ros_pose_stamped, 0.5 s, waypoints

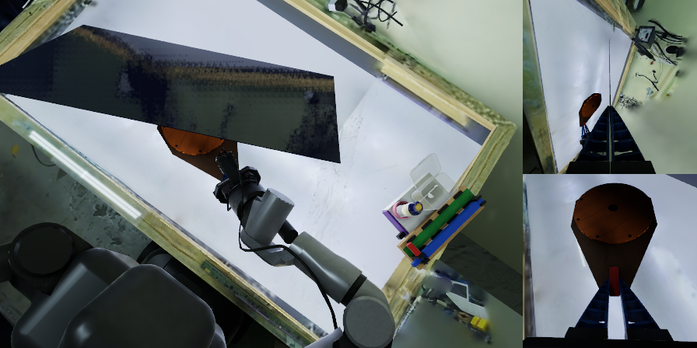R 366 91 21, 22 59 -78, 94 -35 0, 16. L 170 572 277, 81 -3 -59, 57 27 78, 2. Camera 249 -66 927, 18 9 -98, 60 -80 4
right_pose: {position: {x: 0.3664, y: 0.0906, z: 0.0207}, orientation: {x: -0.775, y: -0.537, z: -0.274, w: 0.190}}
right_gripper: {position: 0.0160}
left_pose: {position: {x: 0.1702, y: 0.5718, z: 0.2773}, orientation: {x: 0.544, y: 0.705, z: 0.266, w: 0.369}}
left_gripper: {position: 0.0020}

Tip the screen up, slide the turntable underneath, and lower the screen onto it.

right_pose: {position: {x: 0.3681, y: 0.1032, z: 0.0231}, orientation: {x: -0.774, y: -0.536, z: -0.277, w: 0.190}}
right_gripper: {position: 0.0000}
left_pose: {position: {x: 0.1709, y: 0.5722, z: 0.2776}, orientation: {x: 0.544, y: 0.705, z: 0.266, w: 0.369}}
left_gripper: {position: 0.0000}
